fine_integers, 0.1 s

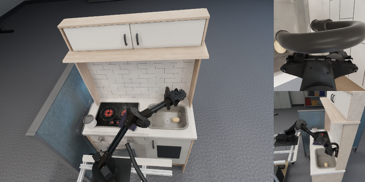R 416 -304 88, 54 14 -83, 84 -3 54, 44. Camera -195 -256 829, 66 18 -73, 13 -98 -12
41596,-30359,8817,19367,19568,7161,4409

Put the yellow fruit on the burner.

37352,-32118,5353,20426,21070,4310,5560
